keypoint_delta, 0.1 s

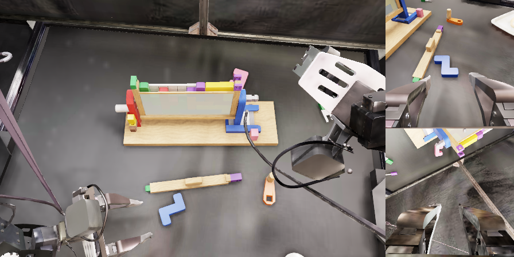R 173 399 288, -16 60 78, -86 -47 18, 27. L -103 651 117, 83 49 27, 31 -1 -95, 57. Camera 699, -1 90 43, 100 1 0

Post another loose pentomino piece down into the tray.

R500500500496498501504502499 L505511501499503495497501504
